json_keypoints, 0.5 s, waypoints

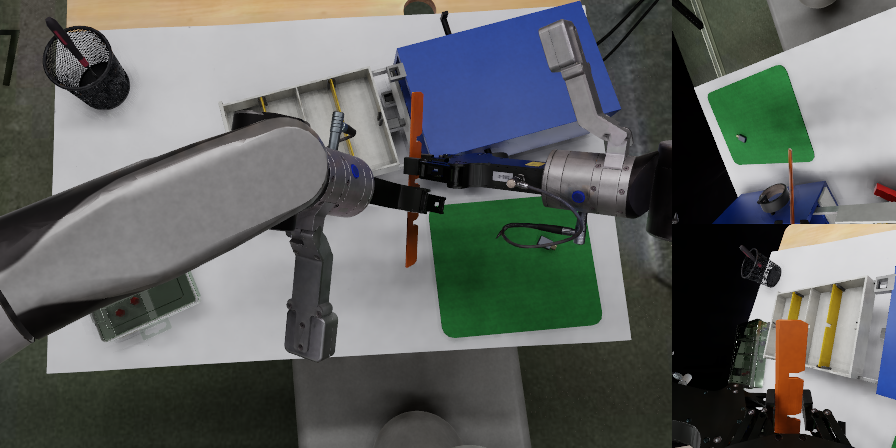R 374 39 192, 29 81 -50, 32 -58 -75, 25. L 336 55 178, 5 -53 -84, 28 82 -50, 16. Camera 204 146 816, 17 -1 -98, -6 -100 0
{"right": {"points": [338.8, -58.7, 252.1, 367.0, 52.0, 208.9, 381.4, 25.9, 175.0]}, "left": {"points": [330.0, 119.2, 279.2, 340.9, 69.8, 168.9, 330.8, 40.6, 186.8]}}

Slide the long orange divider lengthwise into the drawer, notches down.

{"right": {"points": [338.8, -58.7, 252.0, 364.5, 56.5, 214.8, 383.9, 21.4, 169.1]}, "left": {"points": [328.3, 119.5, 279.1, 336.6, 63.5, 172.8, 331.0, 47.2, 182.8]}}
